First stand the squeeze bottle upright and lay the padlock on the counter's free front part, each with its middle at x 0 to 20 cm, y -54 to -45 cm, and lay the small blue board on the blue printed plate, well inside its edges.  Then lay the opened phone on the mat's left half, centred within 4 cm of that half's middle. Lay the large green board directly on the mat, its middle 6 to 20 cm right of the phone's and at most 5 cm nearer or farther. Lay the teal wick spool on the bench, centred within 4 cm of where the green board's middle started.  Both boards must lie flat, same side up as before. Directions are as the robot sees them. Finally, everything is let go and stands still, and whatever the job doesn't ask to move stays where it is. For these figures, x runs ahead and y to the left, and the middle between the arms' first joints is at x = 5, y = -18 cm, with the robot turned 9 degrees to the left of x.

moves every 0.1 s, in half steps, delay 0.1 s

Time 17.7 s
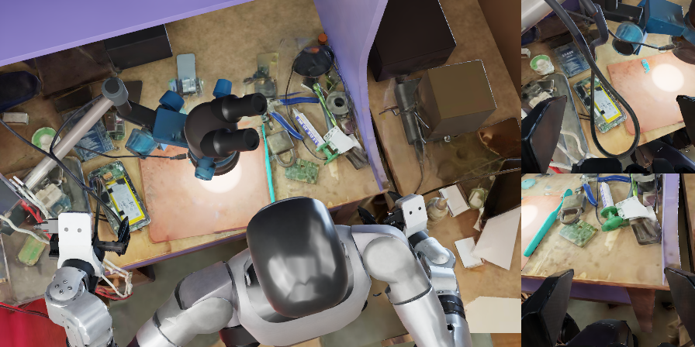C575 R554799319452547574588522543068e572753246 L436754302509559580599500489082e444750239

R453500556
R448504552495504503500
R442506552494502500500
R443506547492500498500
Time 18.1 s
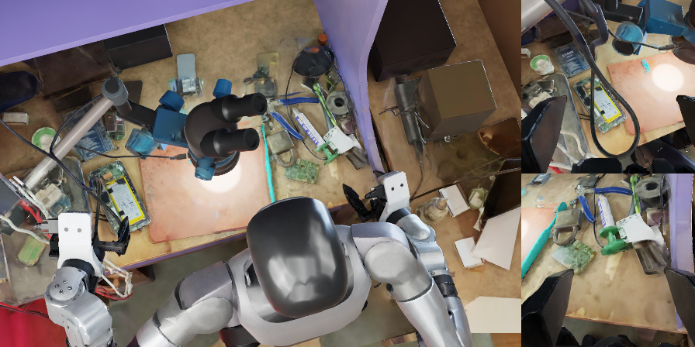C575 R547799330454548575589521541068e575761253 L436754302509559580599500489082e444750239

R441510542487498494500
R435514540486498492500
R435514534486496492500
R432520527481496486500
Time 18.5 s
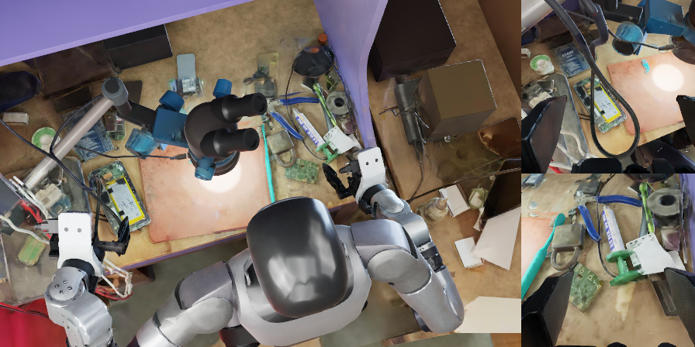C575 R538801340457553573590518539068e575772266 L436754302509559580599500489082e444750239

R427522525478494483500
R428520519480492484500e456548598
R430528514476490481500e440536595
R430528514474490480500
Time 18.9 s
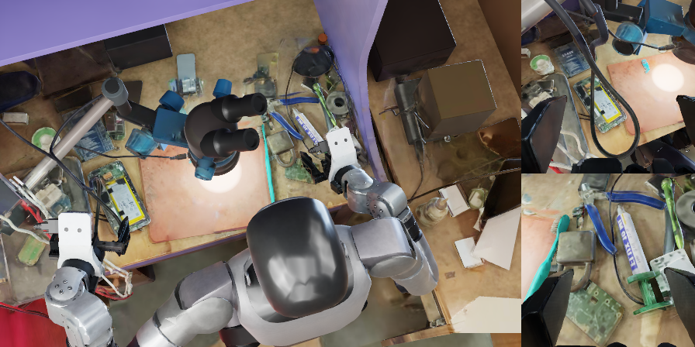C575 R528804347463565567592513538068e568782283 L436754302509559580599500489082e444750239

R430524514476490481500
R456518502485492486500
R465512505489492489500e479496544
R462506510493492490500e485492546
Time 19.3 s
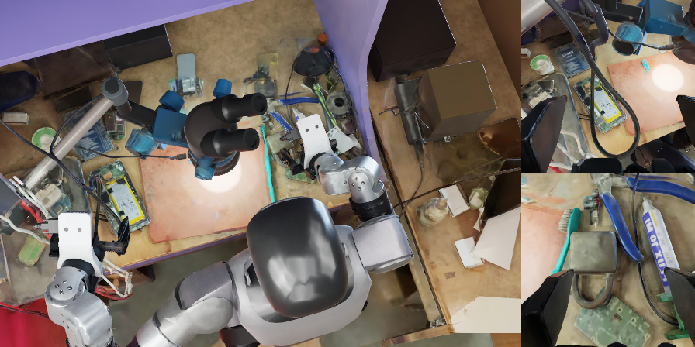C575 R520808349470576557592508538068e557786295 L436754302509559580599500489082e444750239

R451502511491492493500
R457502507493494496500
R461498506495494496500
R469494506499492498500e498490529
